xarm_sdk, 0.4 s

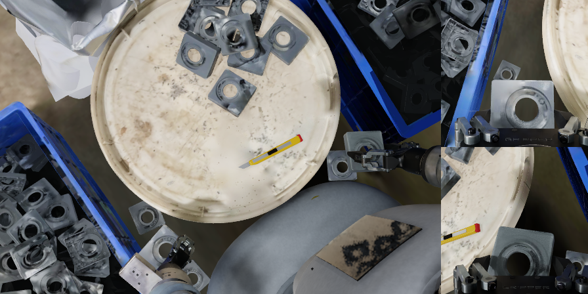R 165 -228 55, 50 19 -85, -34 -85 -40, 80. L 242 221 50, 29 -5 -95, 20 -97 12, 81. Camera 204 113 1165, 13 -10 -99, -60 -80 0
right.set_servo_cartesian([164.6, -228.1, 55.4, -154.8, -20.9, -31.4])
right.set_gripper_position(662)
left.set_servo_cartesian([241.8, 221.2, 49.5, 173.1, -16.0, 13.3])
left.set_gripper_position(668)

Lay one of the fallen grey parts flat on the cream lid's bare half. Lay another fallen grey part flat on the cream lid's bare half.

right.set_servo_cartesian([209.4, -194.1, 93.1, -154.1, -22.4, -24.5])
right.set_gripper_position(323)
left.set_servo_cartesian([297.4, 201.8, 82.0, 173.0, -16.8, 12.0])
left.set_gripper_position(325)
